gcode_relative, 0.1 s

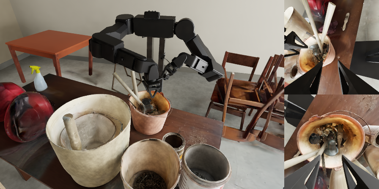R 405 65 241, -2 2 -100, 84 54 0, 57. L 237 105 261, 37 -63 -68, -91 -10 -40, 40. Camera 1219 214 798, -80 -20 -56, -24 97 0

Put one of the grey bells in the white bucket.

T1 G91 G1 X-0.1 Y1.1 Z1.3 A0.2 B-0.1 C-0.1 S56.2
T2 G91 G1 X0.0 Y0.0 Z0.0 A0.0 B0.0 C0.0 S39.9
